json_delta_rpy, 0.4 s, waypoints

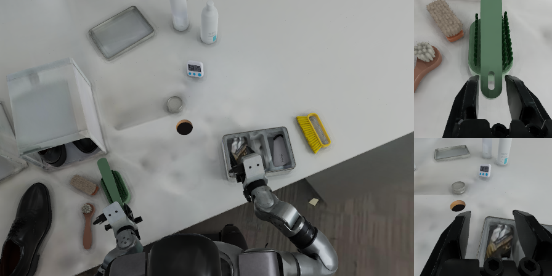R 290 -129 217, 90 27 -36, 28 -96 0, 44. L 170 231 72, 69 33 -64, 43 -90 0, 26. Camera 34 -37 1066, 33 0 -94, -4 -100 -1

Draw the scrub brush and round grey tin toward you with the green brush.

{"right": {"position": {"x": -0.1, "y": 0.0, "z": 0.0}, "rotation": {"roll": 0.0, "pitch": 0.0, "yaw": 0.1}}, "left": {"position": {"x": -25.6, "y": -13.8, "z": -1.3}, "rotation": {"roll": -0.4, "pitch": 0.9, "yaw": 0.1}, "grip": 0.00}}
